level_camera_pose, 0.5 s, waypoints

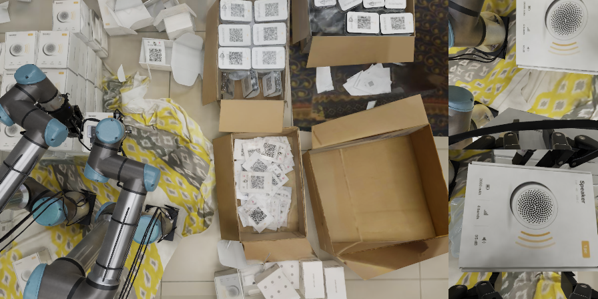R -403 1212 184, -22 97 12, 3 -12 99, 73. L -551 1213 185, 17 87 -45, 1 46 89, 31. Camera 1529, 0 100 10, 100 0 0
R399803296478597512503488599073 L362803296517587455501546589031

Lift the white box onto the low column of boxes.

R388800296476596512502488599073 L354800297518587455501546589031
